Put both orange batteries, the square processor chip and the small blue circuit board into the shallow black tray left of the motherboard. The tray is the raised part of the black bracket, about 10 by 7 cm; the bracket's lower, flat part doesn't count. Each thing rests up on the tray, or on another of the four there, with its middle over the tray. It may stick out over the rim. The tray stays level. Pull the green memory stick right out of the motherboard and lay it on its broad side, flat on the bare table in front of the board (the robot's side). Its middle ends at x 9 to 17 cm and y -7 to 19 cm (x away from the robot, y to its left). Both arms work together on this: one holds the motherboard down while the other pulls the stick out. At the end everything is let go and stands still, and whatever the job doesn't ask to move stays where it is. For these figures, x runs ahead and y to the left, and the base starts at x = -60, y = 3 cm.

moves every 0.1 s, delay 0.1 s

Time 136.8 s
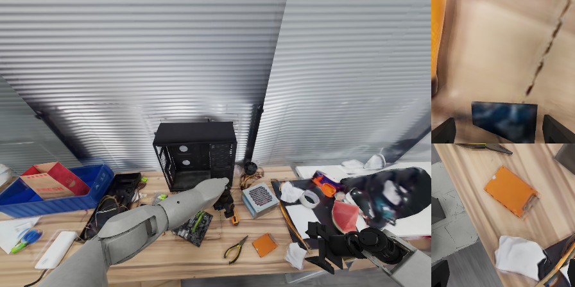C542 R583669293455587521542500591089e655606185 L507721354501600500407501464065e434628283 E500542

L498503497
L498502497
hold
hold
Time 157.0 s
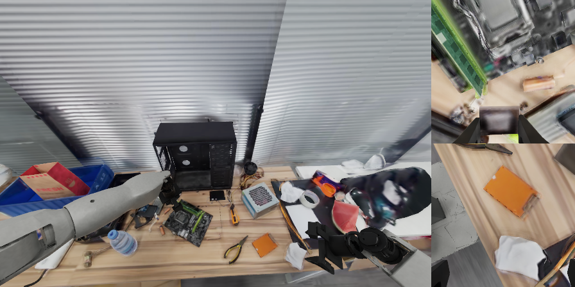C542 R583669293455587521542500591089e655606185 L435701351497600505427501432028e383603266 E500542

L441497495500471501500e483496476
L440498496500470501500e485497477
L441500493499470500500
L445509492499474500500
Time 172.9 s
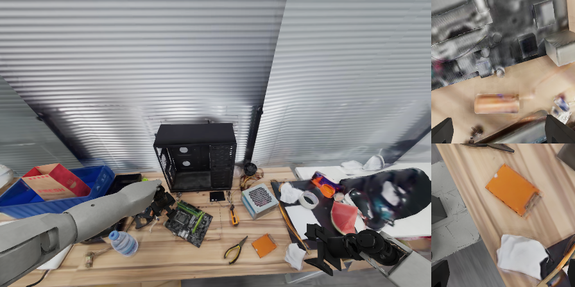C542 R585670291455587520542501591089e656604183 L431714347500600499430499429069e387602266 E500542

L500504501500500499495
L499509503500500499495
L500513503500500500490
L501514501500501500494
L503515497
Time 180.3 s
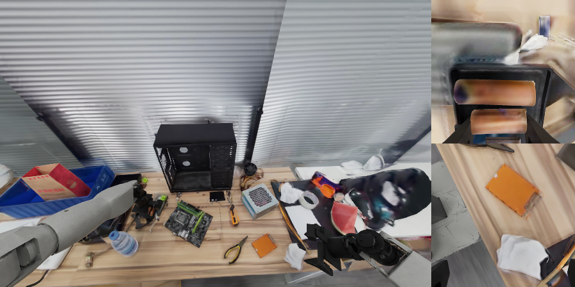C542 R585670291455587521542501591082e656604184 L405716346501600500488500401041e382603257 E500542

R474502510502497500460 L500493500500500500514
R465503514504496501460 L499487500
R450503522506495501462 L500478501
R441504528507495501478 L503471501
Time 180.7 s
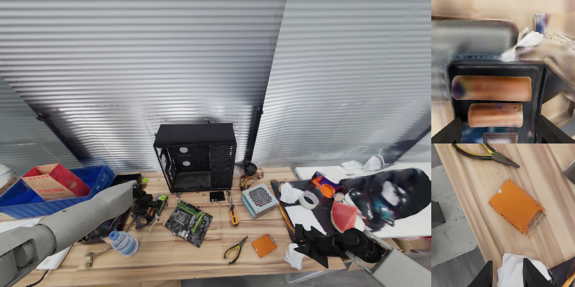C542 R572672294453586521537498593002e653611190 L405714345500600499488499401056e380601257 E500542

R430505532507493501500e468548543 L514463505500502498500
R420507536508492501500e459553550 L523459507500503496500
R408509539509491501500e450557556 L537464507499506493500
R398509541510489501500e441559561 L546471507499508492500
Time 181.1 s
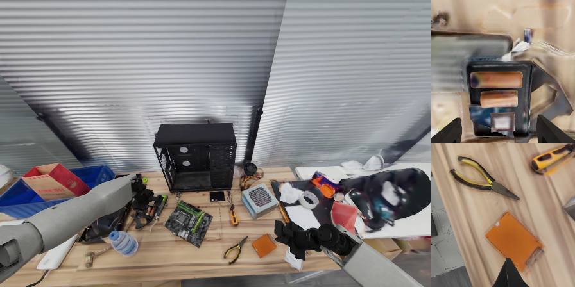C542 R559675299452585523533494594000e647621198 L411702346503600499485499401056e378598256 E500542

R389510544511488502500e433559565 L556484506498511489500
R382510546512488502500e426558568 L568493506497513487500
R378511548512487502500e420554570 L572499506496514486500
R375512548512487502500e415549570 L572499507496514486500e530523521
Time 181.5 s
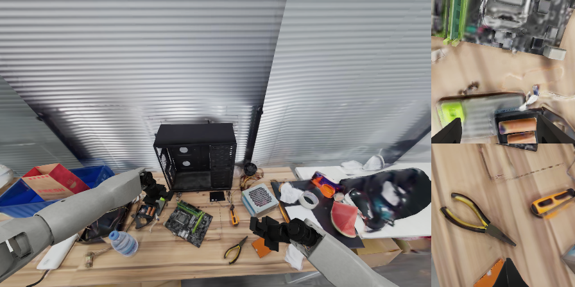C542 R535680308449582525525487596000e632635211 L436696348520598492467499406056e383600262 E500542

R377518549511487502500e411543568 L562502507497510490500e529523518
R380523549510488502500e409537564 L552507506498506493500
R386531548509490501500e409530559 L535518498498504497500
R391538547508491501500e409523554 L522522498499502498500
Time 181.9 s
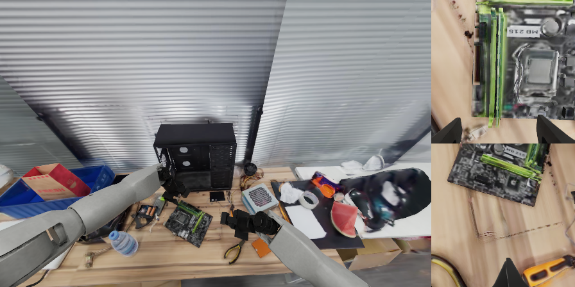C542 R508687319445579526516479596000e612645225 L457698351529595487457501410056e392607268 E500542

R396543544507492501500e410517550 L509520498
R400546542506493501500e411512547 L501517499
R414547532505494501500e420507537 L500509499
R427546523503496500500e430504528 L500503499
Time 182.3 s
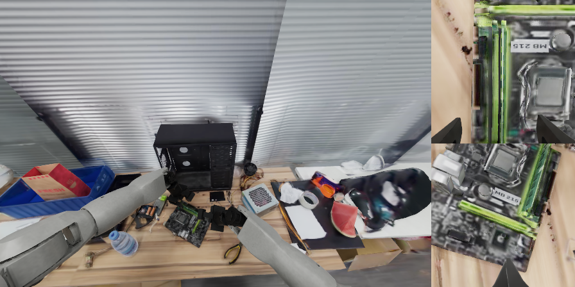C542 R484699330443577528511474596000e591650236 L457705351530595487457501410056e396610269 E500542

R447538512501497500500e447502517 L502499499
R465527503e465500509
R485511500
R499502500
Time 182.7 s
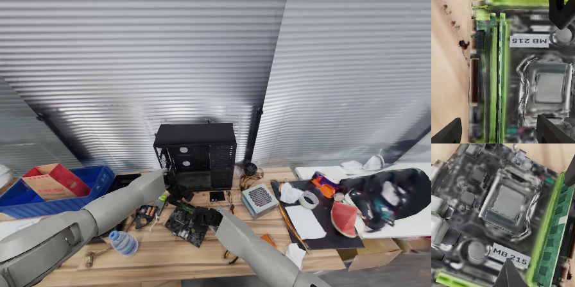C542 R467710332441577526508473596000e576651241 L457705351529595487458501409056e396610269 E500542

R504500503
R504501502
R503500501
R503500501
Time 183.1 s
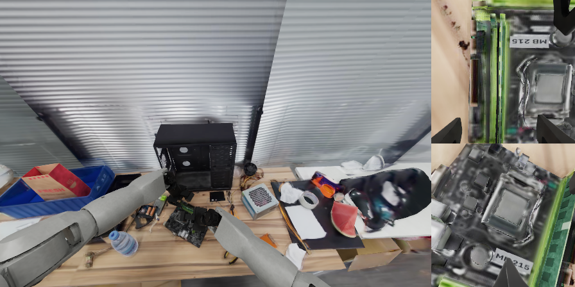C542 R468710332442577527508473596000e575651242 L457705351530595487458501409056e396611269 E500542

R503501501
R503501501
R502500501
R503500501
R503501501
R502500500
hold
hold
R502501500
R502501500
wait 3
R499506503 L503504499500500500495
R497512505 L507509497500501500495
R495517507 L509515496499501500490
R491517507 L509517495499501500490
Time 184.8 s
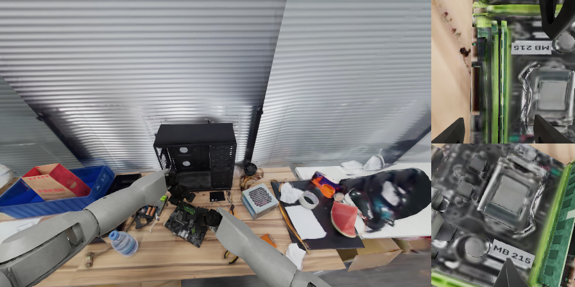C542 R469716334443578527508473596000e574651242 L460708350530594486456501410049e397612270 E500542

R492514504 L504516497500500500490
R496512501 L501513498500500500490
R500509497 L499511500500500501490
R504510495 L499510501500500501491
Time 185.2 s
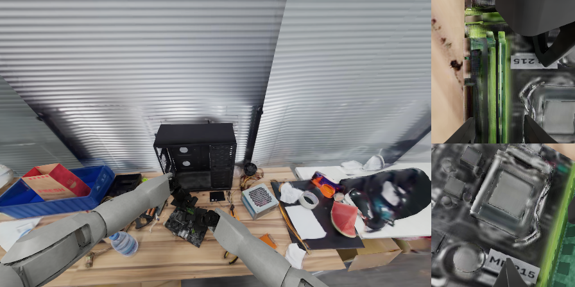C542 R467720336442576527508472596000e571651244 L461713349530594486456500410035e400614270 E500542

R506511494 L500505501500500500495
R506511494
R508513492
R510515490
